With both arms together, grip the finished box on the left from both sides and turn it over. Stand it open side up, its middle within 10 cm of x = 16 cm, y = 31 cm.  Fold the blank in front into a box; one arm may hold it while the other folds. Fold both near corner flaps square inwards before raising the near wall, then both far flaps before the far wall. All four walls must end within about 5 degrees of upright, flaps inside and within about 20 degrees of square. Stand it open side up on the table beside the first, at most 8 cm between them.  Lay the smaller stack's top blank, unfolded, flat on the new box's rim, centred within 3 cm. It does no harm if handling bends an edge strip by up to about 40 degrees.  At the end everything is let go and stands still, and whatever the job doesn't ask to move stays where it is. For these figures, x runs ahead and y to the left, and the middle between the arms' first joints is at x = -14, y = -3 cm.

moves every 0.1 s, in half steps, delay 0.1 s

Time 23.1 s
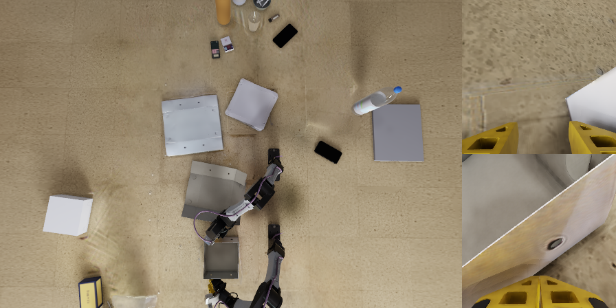C586 R482804152481571432419527552000 L471804085423555533514465592035

R469378565502520488500 L507366554496510482500
R442420607507540474500 L505376614493520460500
R427476650513558458500 L506410662493524440500
R422510668517566448500 L512440686494526430500
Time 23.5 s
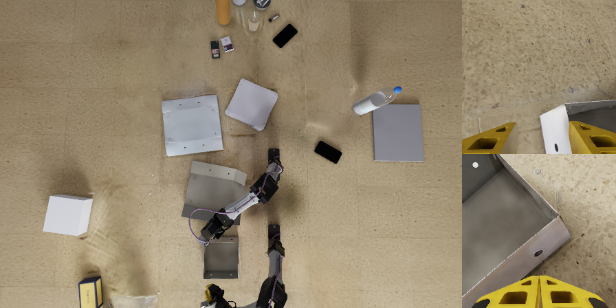C586 R472789162474572436429531563000 L468784096432563537519467592035

R426512662517568446500 L530474681494518426506
R431510652515568446500 L538488669492512426506
R433522651517568442500 L538488663490508430506
R438534655517568438500 L532482659487506436500
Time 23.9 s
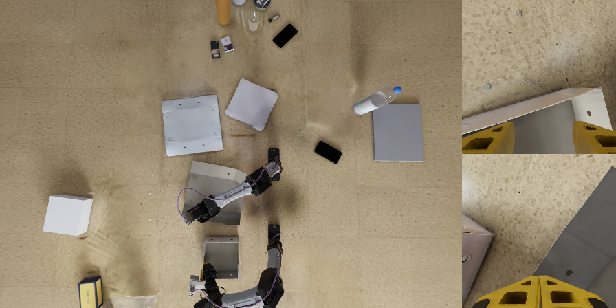C586 R455787186469581450463538585000 L467780128462582543523463590041

R451544651517564440500 L528486657487506438506
R463548645515560442500 L529500653488504434500
R489570620513546450500 L529516643488504434505
R506586594511534458500 L531524633485502438500
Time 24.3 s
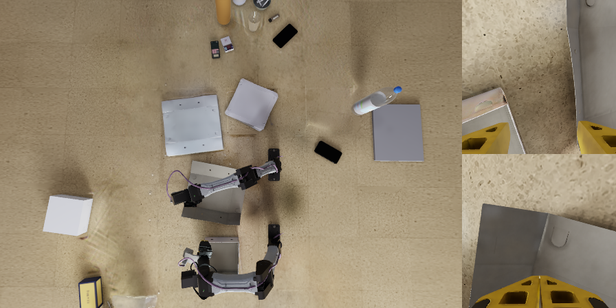C586 R440793208472589464499538593000 L465776158488590542524462589047

R524608569507520468500 L536558595487498452500
R525618553504510478500 L537588563489494466500
R523590533502506484500 L533572523491492478500
R512548518500502492500 L512544498492492490500
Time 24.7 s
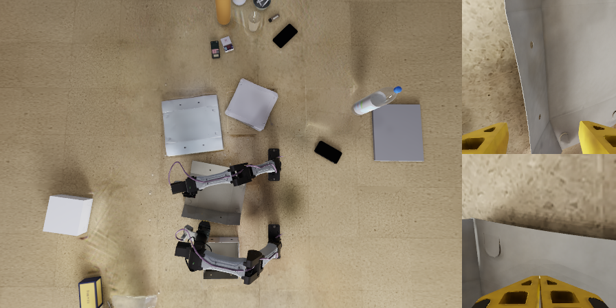C586 R444809216482593469511533594000 L470787174508592539518460590048

R500512512 L498514490494494498500
R502500512 L500508490494496498500
R508502512 L506506490494498496500
R512502512 L506506490494498496500
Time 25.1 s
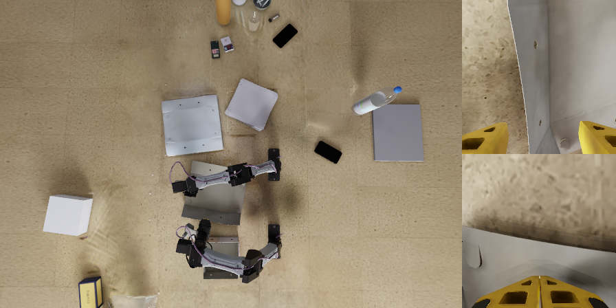C586 R442810216480593469511534593000 L469788174506592538517461591048

R512502510 L508506492496498496500
R514502506 L508506492
R514500502 L508504494
R512500498 L506502496
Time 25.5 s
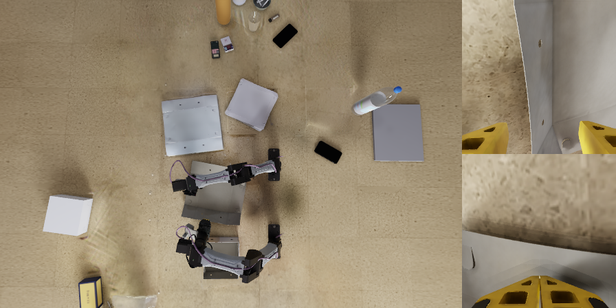C586 R443811218482593469512534593000 L469788173506593537516463591048

R506496498 L504500498
R502494498 L504500498
R500494498
R498494498
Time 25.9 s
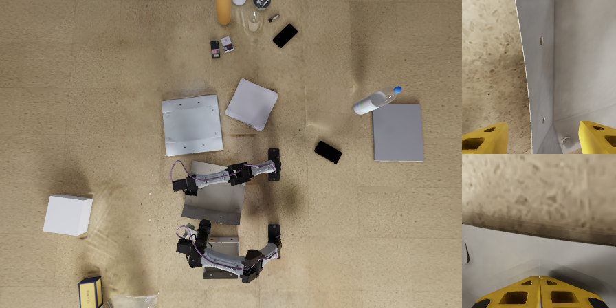C586 R444812218483593469512534593000 L469789173507593537516463591048

R498494500
R498494500
R498494500
R498494498
R498494500
R498494500
R498494500
R498494500
R498494500
R498494500
R498494498
R498502500
R498508500
R498514500
R498520500
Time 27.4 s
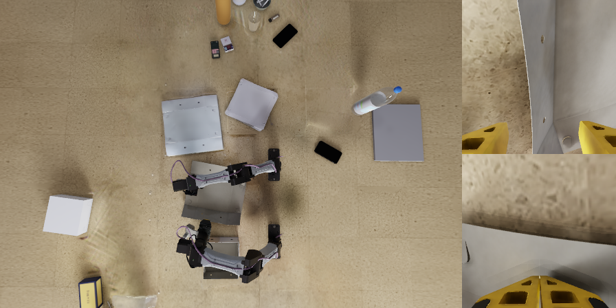C586 R444812218483593469512534593000 L470789173507593537516463591048

R496520498
R496524498
R494524498
R494528498
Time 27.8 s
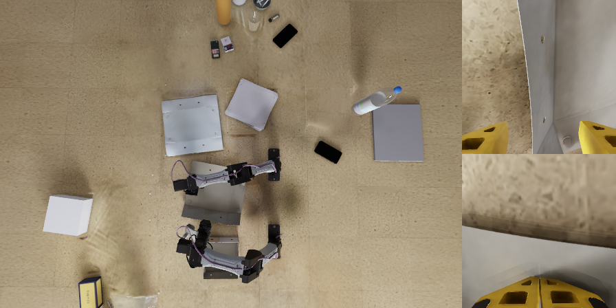C586 R444814218483593469512534593000 L470789173507593537516463591048

R496530500
R496534500
R498538500
R500500500
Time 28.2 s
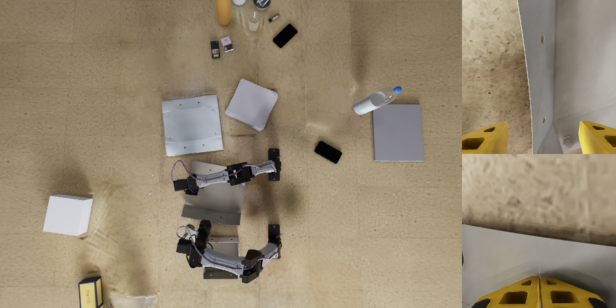C586 R444814217482593468512534593000 L470789173507593537516463591048

hold
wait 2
R508458510
R513414522
R537396543496500500514
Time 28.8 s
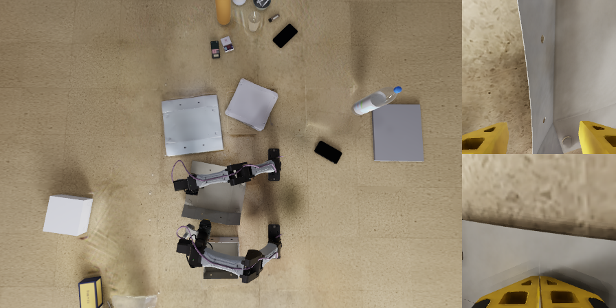C586 R446812218484594469512533593000 L470789173507593537516463591048

R555392561490500502509
R588426582484500496518
R612470591482498486511
R622500589480494482521
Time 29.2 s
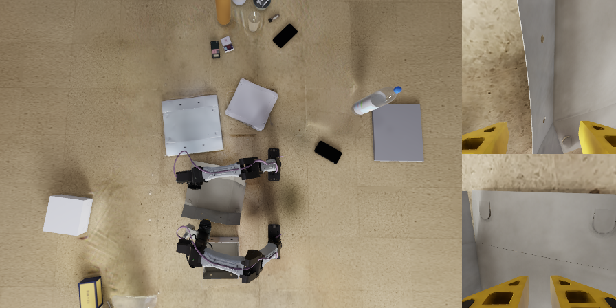C586 R456794231481591463513539591020 L470789173507593537516463591048

R622504585478492482514
R620496581476490485520
R618488579474490489513
R598504580478490492510
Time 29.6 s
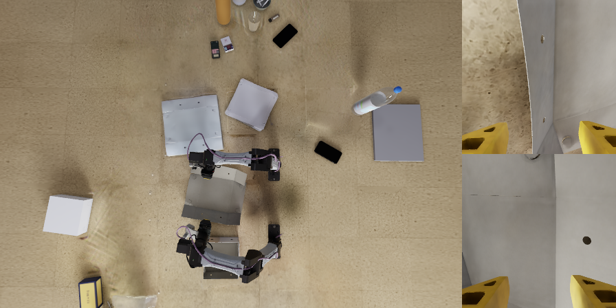C586 R474793248488588455517547587047 L470789173507593537516463591048

R582524580484490494500
R553528547488490494500
R534522515492490494500
R518512490492490496500
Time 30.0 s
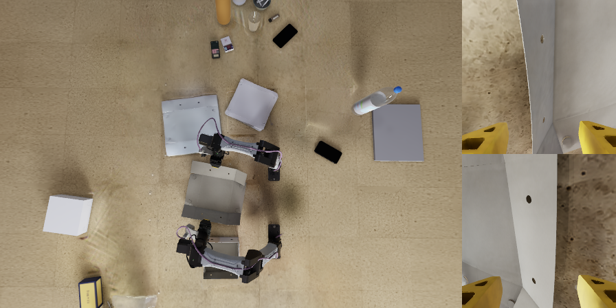C586 R483794260488586451517550585050 L470789173507593537516463591048

R514510484492492496500
R512512484492494494500
R512512486494496492500
R512512488494498492500
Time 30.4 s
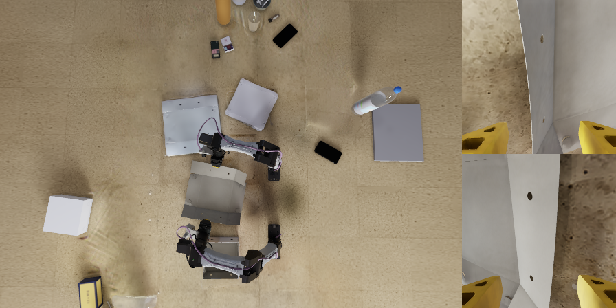C586 R483794259489586450514551585050 L470789173507593537516463591048

R510512490496500492500
R506512496496500494500
R504510498
R500508500
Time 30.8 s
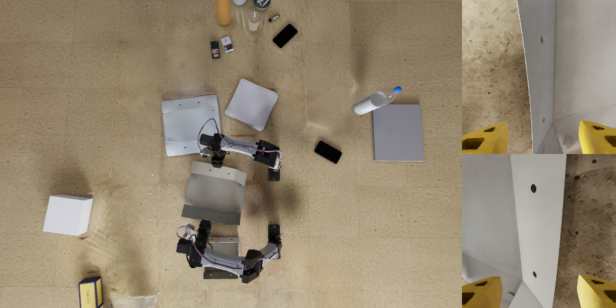C586 R484795258492585448515553584050 L470789173507593537516463591048

hold
hold
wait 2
R496526482 L502528512
R493554464 L503556526
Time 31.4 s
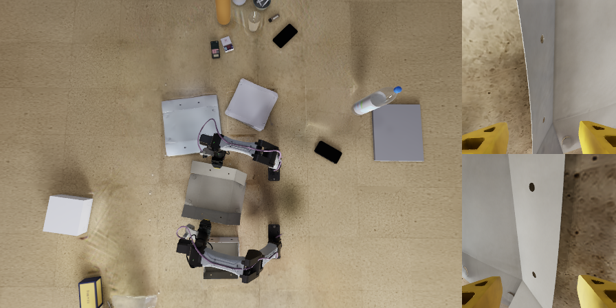C586 R484796258492585448515553583050 L470790173507593537515462591048

R487572450 L505574538
R477574447502504504500 L497574546500502506500
R467534461504506508500 L489538554500502510500
R465496469504508512500 L487508554500502510500
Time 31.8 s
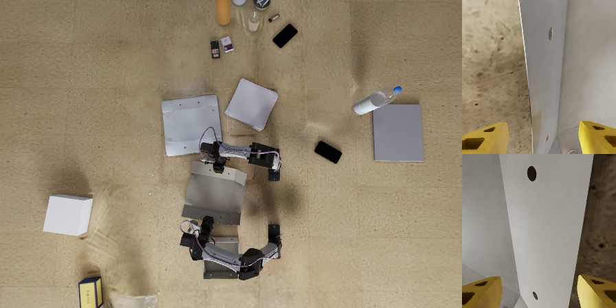C586 R487808248498585447516553584050 L473801178510593536514463592048

R465472477522508508492 L485498540490500510493
R471464477540506505492 L489500526480500510493
R471454475550504503489 L488498520474500511489
R471448475554506505493 L488496520472500511493
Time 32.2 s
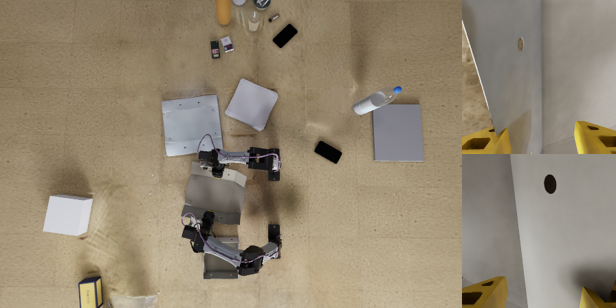C586 R484807241500590457514542589039 L473801183509595531515468593039

R474456481552510503490 L486494522472498511490
R480466484550512501494 L488496520472498511494
R486476506540512503487 L490504504476498507486
R489488528530512503490 L490512486480498504489
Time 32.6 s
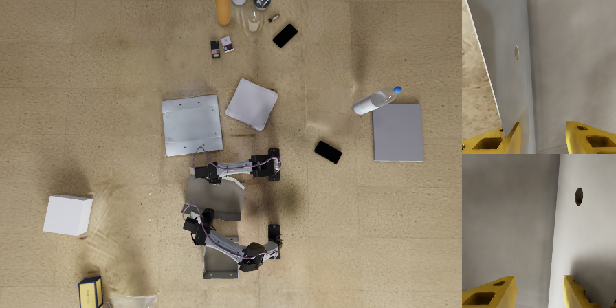C586 R482802234500597477512523597026 L473800187504598521517479596026

R493498536520512502494 L490512482486498502494
R491496532514510502500 L490510488490500502500
R489494524510508504500 L490510492492500502500
R490494520508508504500 L492510492492500502500
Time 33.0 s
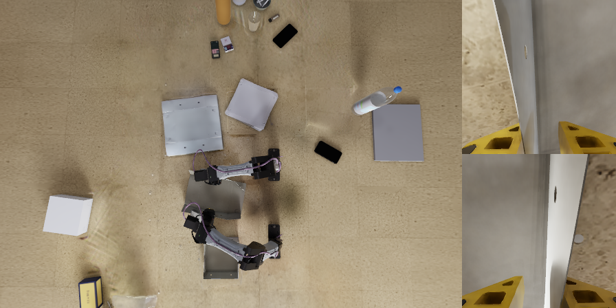C586 R482802236501598482514518597020 L473800186504598518517482597020

R490494518508506504500 L492510494492500502500
R490494516508506504500 L492508494492500502500
R490494514506506504500 L492508496
R490494508504504504500 L494508498
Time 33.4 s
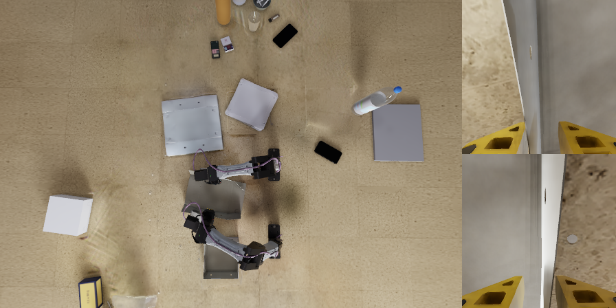C586 R482803238500599484516515597020 L472801185503599516517484597020

R492492504 L496506500
R492492502 L500504502
R494494500
R496494498
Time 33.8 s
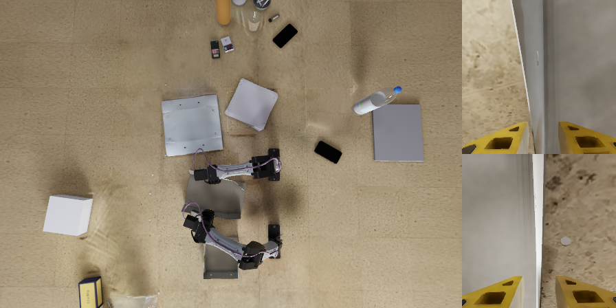C586 R481802238499599486517514597020 L472802185503599515517485597020

R498496498
R498496498
R498496498
R498496498
R498496498
R498496498
R498496498
R498496498
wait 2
R498498500500500502480 L500500500500500500480
R498498500500500502479 L500500500500500500480
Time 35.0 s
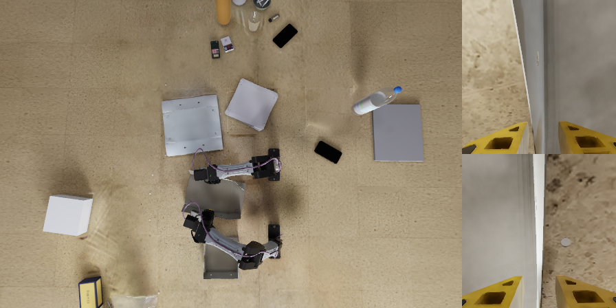C586 R481802238499599486517514597007 L472802185503599515517485597006

R500498500500500500493 L500500500500500500494
hold
R502498502 L500496500
R504496502 L500494500
R506492496 L504490492500498500499
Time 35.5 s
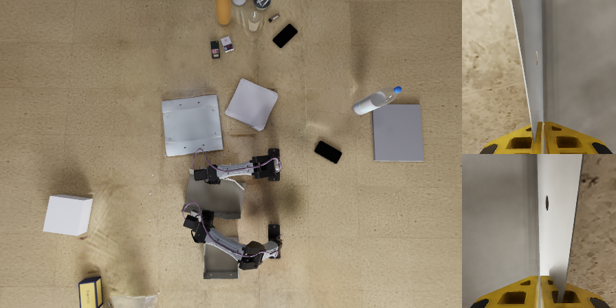C586 R481802238499599485517515597001 L472801185503599515517485597001

R508486490500498498499 L506486486502496500499
R513488474500496498499 L521488470502492502499
R519490460500492500499 L533488457502490502499
R525496443500488500499 L549486435502486502499
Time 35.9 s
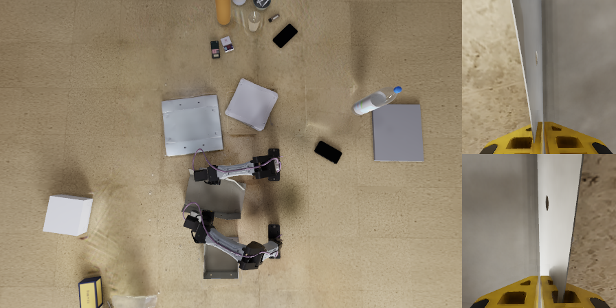C586 R482800236499599485515515598001 L473801183502599516515484598001

R529498435500488500499 L556486427500484502499
R534504433500486498499 L562486425500484502499
R536506433500486498499 L564488425500484500499
R531508441500488498499 L560488433502486500499
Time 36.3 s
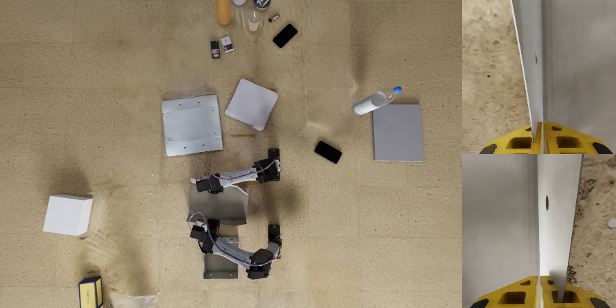C586 R486799224500599485507515599001 L482801171501599515507485599001

R529508447500488498499 L555490439502486502499
R523512461500490500499 L543494455502490502499
R517516470500492500499 L533500465502492502499
R512518486 L522502481
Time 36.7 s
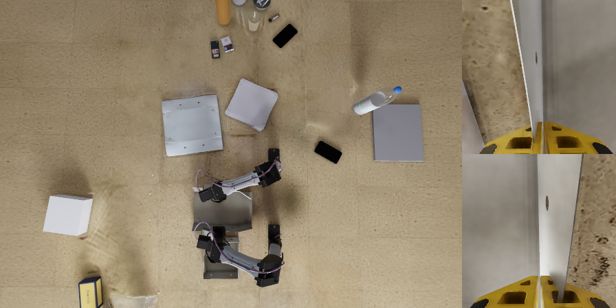C586 R489799217501599485501515599001 L489801163500599515501485599001

R510520494 L518506488502498500499
R510518500 L514500492
R508514500 L514500492
R508512500 L514500492
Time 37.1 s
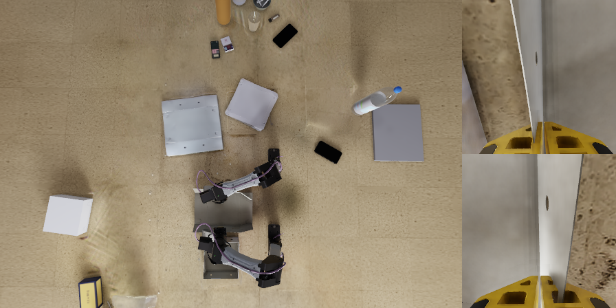C586 R489801216501599485500515599001 L489802163500599515501485599001

R508510500 L514500492
R508510500 L514500492
R508510500 L514500492
R508508500 L512500494
R506506500 L510500496
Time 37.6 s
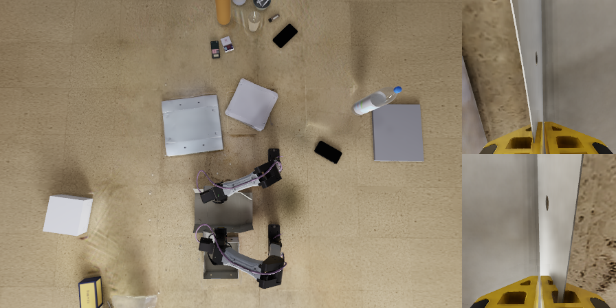C586 R490801216500599485500515599001 L490801162499599516500484599001

R504502500 L506500498
L506500498
L504498498
L504498498
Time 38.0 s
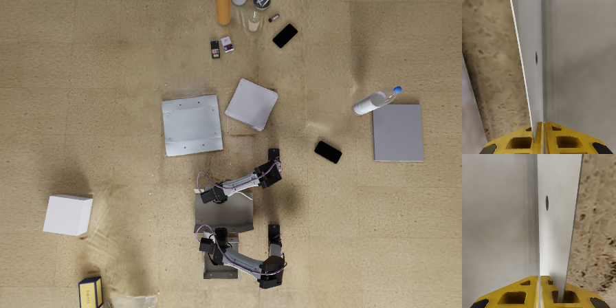C586 R490802216501599485499515599001 L490802162500599516500484599001

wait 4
R502500500500502500519
R504500498500504500519
R546498493500506500524
R586498486500508500511
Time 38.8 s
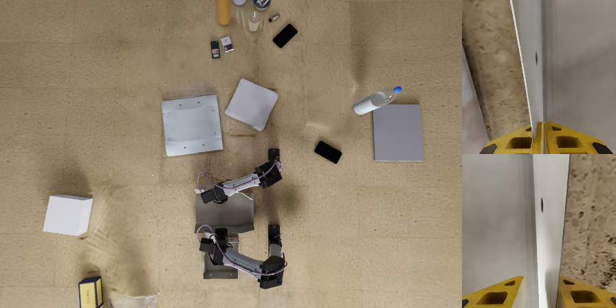C586 R492802216500599485501515599024 L491801162501599516500484599001

R620496481500506498516 L496500502
R623492477498506500511 L496500502
R618496481498510500516 L496500502
R618500485500512498510 L496500502
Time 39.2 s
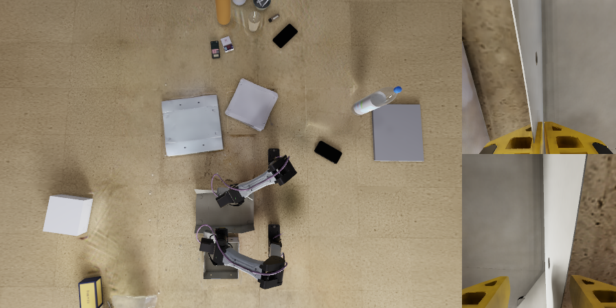C586 R514800213500599486501514599044 L491801162501599516500484599001

R616500483500510498516 L496500502
R612500481500510502511 L496500502
R565502475502514510500 L496500502
R517504468502520516500 L496500502
